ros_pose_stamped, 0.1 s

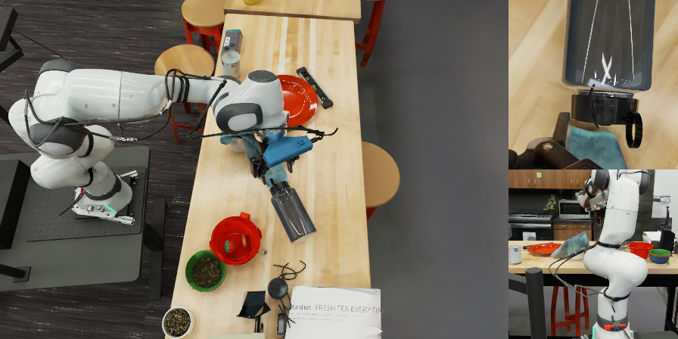R 630 -118 137, 13 -35 -93, -93 -37 1, 87. Camera 527 -544 1040, 3 45 -89, 100 -8 0
pose: {position: {x: 0.6301, y: -0.1177, z: 0.1372}, orientation: {x: 0.814, y: -0.548, z: 0.154, w: 0.111}}
gripper: {position: 0.0874}

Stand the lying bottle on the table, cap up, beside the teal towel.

pose: {position: {x: 0.6379, y: -0.1191, z: 0.1365}, orientation: {x: 0.813, y: -0.550, z: 0.158, w: 0.107}}
gripper: {position: 0.0880}
